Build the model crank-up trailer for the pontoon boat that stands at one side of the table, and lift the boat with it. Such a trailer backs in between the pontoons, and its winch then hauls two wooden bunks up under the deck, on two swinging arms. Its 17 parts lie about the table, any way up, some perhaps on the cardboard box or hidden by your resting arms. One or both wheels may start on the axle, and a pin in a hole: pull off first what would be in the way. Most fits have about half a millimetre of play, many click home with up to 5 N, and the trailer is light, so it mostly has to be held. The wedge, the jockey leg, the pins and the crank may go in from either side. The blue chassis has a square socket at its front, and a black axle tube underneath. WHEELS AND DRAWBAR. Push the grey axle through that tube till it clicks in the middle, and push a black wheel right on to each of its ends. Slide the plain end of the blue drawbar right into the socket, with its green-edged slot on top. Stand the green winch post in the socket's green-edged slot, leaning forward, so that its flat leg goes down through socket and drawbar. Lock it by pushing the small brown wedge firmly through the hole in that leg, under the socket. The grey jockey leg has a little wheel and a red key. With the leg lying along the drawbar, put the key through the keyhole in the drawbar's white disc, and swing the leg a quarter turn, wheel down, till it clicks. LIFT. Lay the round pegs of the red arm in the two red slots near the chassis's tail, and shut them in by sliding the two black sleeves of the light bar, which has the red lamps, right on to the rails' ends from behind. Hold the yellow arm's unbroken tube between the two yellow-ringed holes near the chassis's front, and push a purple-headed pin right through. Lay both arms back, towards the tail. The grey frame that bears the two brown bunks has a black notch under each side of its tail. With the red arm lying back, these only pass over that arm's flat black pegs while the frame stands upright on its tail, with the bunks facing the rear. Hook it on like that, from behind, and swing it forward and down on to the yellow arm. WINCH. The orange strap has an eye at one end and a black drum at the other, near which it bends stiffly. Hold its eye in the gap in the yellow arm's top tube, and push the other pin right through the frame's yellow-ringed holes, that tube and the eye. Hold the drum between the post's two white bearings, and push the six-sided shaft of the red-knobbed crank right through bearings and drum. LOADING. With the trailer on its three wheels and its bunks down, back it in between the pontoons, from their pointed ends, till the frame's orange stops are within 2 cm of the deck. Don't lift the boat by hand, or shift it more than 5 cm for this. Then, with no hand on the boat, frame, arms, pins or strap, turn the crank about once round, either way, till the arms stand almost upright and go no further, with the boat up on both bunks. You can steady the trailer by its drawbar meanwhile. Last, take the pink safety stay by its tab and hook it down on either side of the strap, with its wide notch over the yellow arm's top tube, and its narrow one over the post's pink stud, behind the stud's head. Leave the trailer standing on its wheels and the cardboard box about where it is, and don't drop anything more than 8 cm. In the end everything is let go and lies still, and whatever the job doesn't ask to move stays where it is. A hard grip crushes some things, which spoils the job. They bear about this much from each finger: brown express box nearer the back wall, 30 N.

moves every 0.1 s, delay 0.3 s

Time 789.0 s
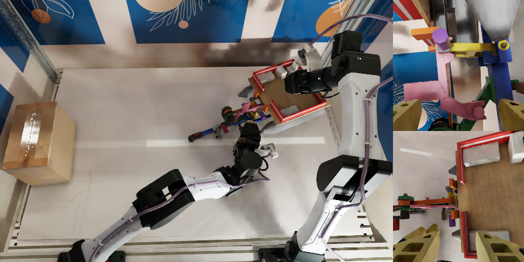C562 R570663377459580544591529531031 L544700363515506599492600495065

L498459494505499490500
L498459496505499490500
L498460496505499490500
L498462496505499490500
L499465496505499491500
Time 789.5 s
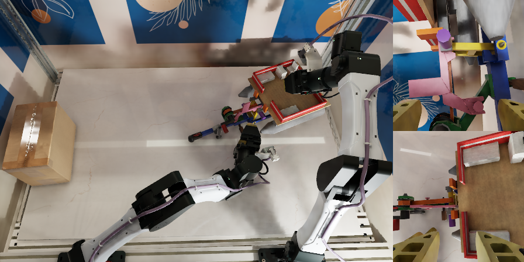C562 R570663377459580544591529531031 L544700360516505599493600496065

L500475497504499493500
L500490498502500497500
L500502499
L500507500
L500507501
